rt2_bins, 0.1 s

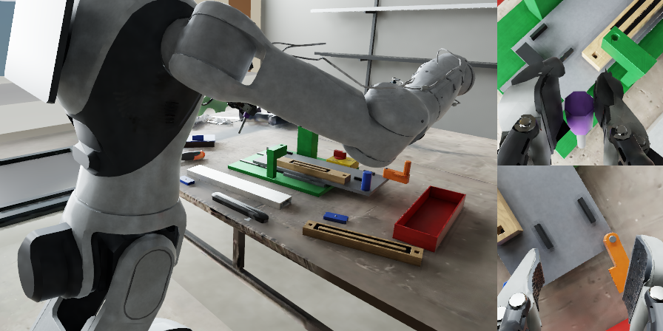R 553 -269 146, 25 60 -76, 92 -39 0, 60. L 394 85 202, 65 -50 -57, -62 -79 0, 19. Camera -370 -711 445, 64 68 -36, 73 -68 0

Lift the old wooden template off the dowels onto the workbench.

0 124 134 128 129 128 134 128 128 128 128 128 128 128 226
